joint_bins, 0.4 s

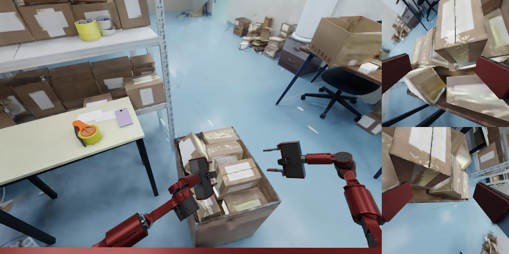R joints 129 -64 -90 -40 77 80 -150, 614 -381 -33, 36 74 -56, 70 18 69, 91. L joints -94 -111 146 -76 25 50 25, 538 -95 -30, 57 -49 -66, -81 -21 -55, 91. Torso joints 556. Base. Head 0 45. Camera 93 -1 717, 71 0 -71, 0 -100 0

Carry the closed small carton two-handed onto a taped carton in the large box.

135 139 131 109 128 146 150 255 132 130 128 83 118 166 149 255 128 128 128 128 128 128
